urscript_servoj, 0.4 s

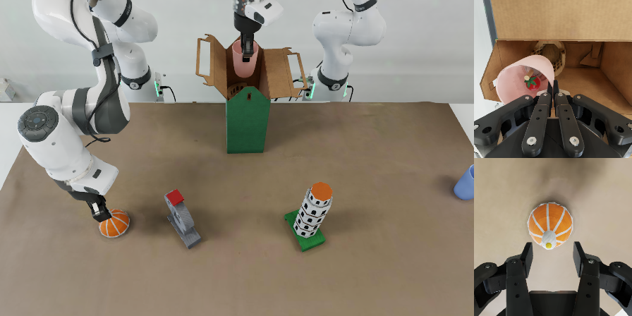R joints -7 23 11 -94 -4 116 -111, 663 -359 116, -1 1 -100, 89 46 -1, 51. L joints -15 -20 -37 -116 -16 95 -135, 254 22 283, -11 0 -99, 99 2 -11, 4. Camera 1045 -31 878, -58 3 -81, 2 100 2
servoj([-0.1192, 0.4065, 0.1962, -1.6362, -0.0643, 2.0241, -1.9381]) # right
rq_move(108) # right
servoj([-0.2596, -0.3436, -0.6404, -2.0166, -0.2811, 1.6561, -2.3595]) # left
rq_move(243) # left

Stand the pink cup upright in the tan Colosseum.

rq_move(110) # right
servoj([-0.2720, -0.3216, -0.6693, -2.1763, -0.2892, 1.8372, -2.3517]) # left
rq_move(255) # left
